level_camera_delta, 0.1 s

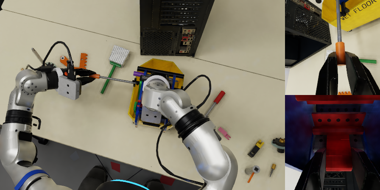R 44 751 298, 11 84 54, -98 1 19, 32. L -143 789 327, 83 47 30, -14 69 -71, 12. Camera 942, 0 95 32, 100 0 0

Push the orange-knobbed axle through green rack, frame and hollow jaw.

R500500500500500500468 L504493500502501499488
